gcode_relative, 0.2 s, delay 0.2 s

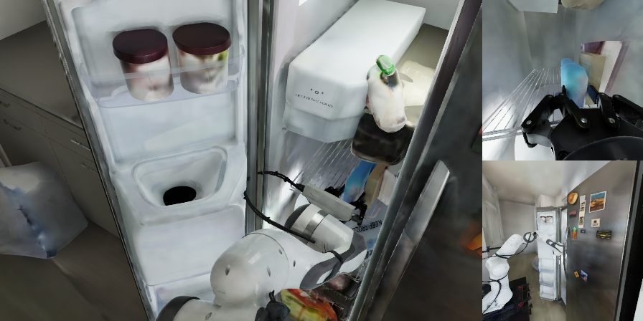R 882 44 46, 99 -13 -7, -14 -99 0, 52. Camera 41 -87 905, 63 38 -68, 51 -86 0

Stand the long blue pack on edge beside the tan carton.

G91 G1 X-0.3 Y-0.1 Z-0.1 A0.0 B0.0 C0.0 S11.7
